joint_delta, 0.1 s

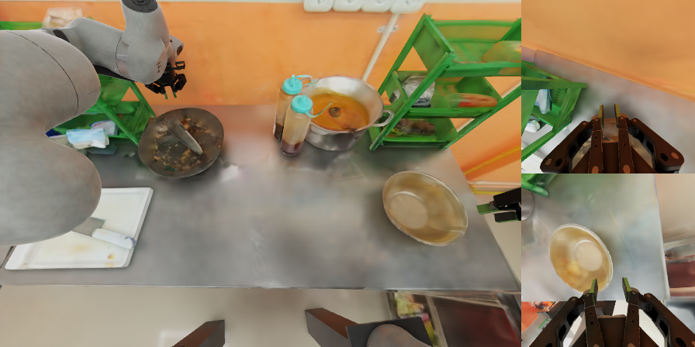R joints -8 -1 -45 -142 20 130 -42, 298 -615 128, 13 29 -95, -40 -86 -31, 53. L joints -2 56 -5 -59 24 130 -32, 855 290 131, 32 24 -92, 30 -94 -14, 26. Camera 200 2 628, 48 -4 -87, -10 -100 -1

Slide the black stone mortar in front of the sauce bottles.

L501499499497499503500504
